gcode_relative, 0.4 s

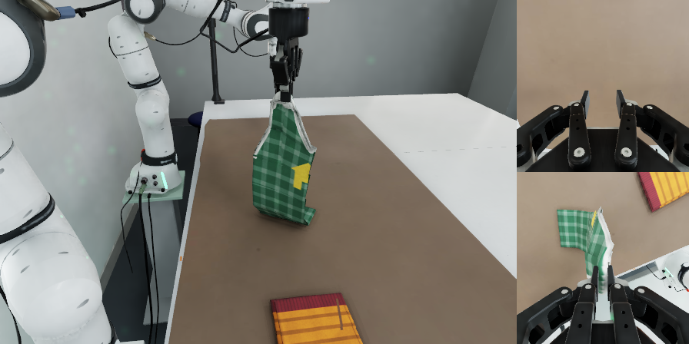R 406 -136 400, 1 -1 -100, -45 -89 0, 12. L 478 516 201, 0 0 -100, -3 -100 0, 41. Camera 297 -800 595, 7 87 -49, 100 -8 0

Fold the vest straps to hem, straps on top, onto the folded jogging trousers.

T1 G91 G1 X14.5 Y-44.2 Z20.3 A0.1 B0.1 C8.0 S0.2
T2 G91 G1 X0.0 Y0.0 Z0.0 A0.0 B0.0 C0.0 S40.2
